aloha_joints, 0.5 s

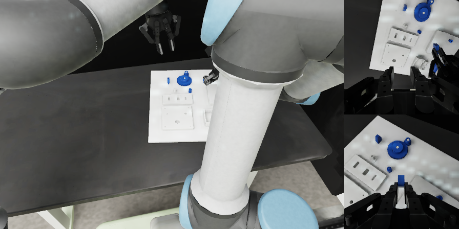R joints -209 -80 131 -162 -65 -49, 544 -285 97, 48 21 -85, 41 -91 0, 11. L joints -218 -58 62 -86 -108 -44, 572 -128 247, -29 -15 -94, 14 -98 12, 30. Camera -111 2 703, 65 -14 -75, -22 -98 0
[-3.808, -1.006, 1.084, -1.505, -1.879, -0.775, 0.35, -3.656, -1.389, 2.293, -2.827, -1.138, -0.856, 0.13]

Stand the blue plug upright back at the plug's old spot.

[-3.685, -1.539, 1.565, -1.525, -1.718, -0.229, 0.35, -3.656, -1.389, 2.293, -2.827, -1.138, -0.856, 0.01]
